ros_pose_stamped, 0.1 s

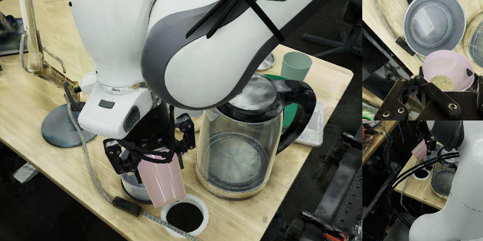R 438 314 118, -15 -3 -99, -54 -84 11, 72. Camera 217 539 587, 42 -53 -74, -79 -61 0
pose: {position: {x: 0.4380, y: 0.3145, z: 0.1183}, orientation: {x: 0.956, y: -0.283, z: -0.070, w: 0.035}}
gripper: {position: 0.0720}

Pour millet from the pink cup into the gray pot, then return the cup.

pose: {position: {x: 0.4458, y: 0.3132, z: 0.1181}, orientation: {x: 0.952, y: -0.283, z: -0.114, w: 0.022}}
gripper: {position: 0.0318}
